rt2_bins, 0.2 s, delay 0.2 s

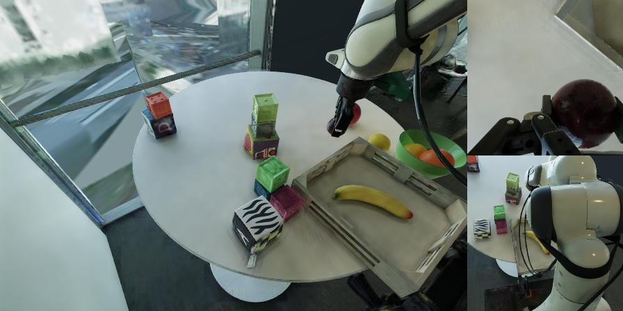R 586 -90 85, -1 1 -100, -62 78 1, 51. Camera 324 438 505, 58 -38 -72, -55 -83 -1

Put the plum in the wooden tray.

0 110 140 127 127 128 108 223
